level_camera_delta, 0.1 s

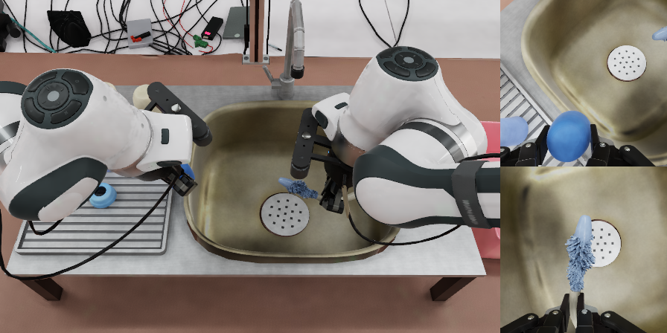R 144 680 388, -12 99 5, 23 -2 97, 12. L -130 625 408, 19 92 35, 71 11 -70, 48. Camera 873, 0 83 56, 100 0 0

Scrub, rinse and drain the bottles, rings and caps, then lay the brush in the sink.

R462585519494505488488 L436499476488507509460
